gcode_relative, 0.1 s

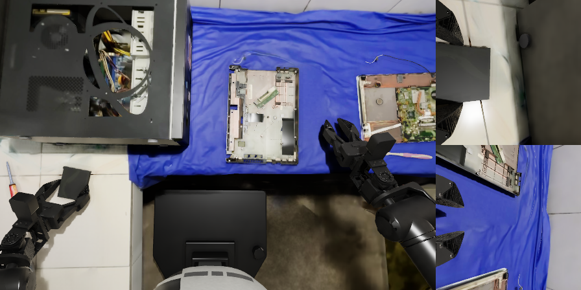R 445 -395 57, 78 11 -61, 14 -99 0, 36. L 244 449 3, 63 -11 -77, -17 -98 0, 86. Camera 301 -1 843, 8 -3 -100, 1 -100 3

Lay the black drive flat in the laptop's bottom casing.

T1 G91 G1 X0.0 Y0.0 Z0.0 A0.0 B0.0 C0.0 S36.9
T2 G91 G1 X0.0 Y-0.1 Z6.7 A0.0 B0.0 C0.0 S45.2
